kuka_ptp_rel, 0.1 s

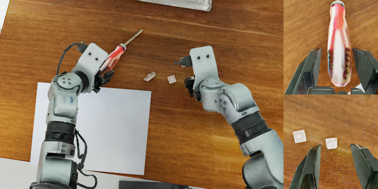R joints -66 -31 39 32 75 56 -22, 377 -113 43, 47 10 -88, 20 -98 -1, 37. L joints -54 17 0 44 12 31 -41, 405 118 17, 55 -42 -72, -59 -80 2, 42. Camera 143 9 855, 23 1 -97, 4 -100 0

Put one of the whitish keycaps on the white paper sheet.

R: PTP_REL {A1 -0.22, A2 0.01, A3 0.13, A4 0.14, A5 -0.17, A6 0.10, A7 0.14}
R: GRIP(36.7)
L: PTP_REL {A1 -0.06, A2 -0.03, A3 0.01, A4 0.08, A5 -0.02, A6 -0.03, A7 0.03}
L: GRIP(45.5)
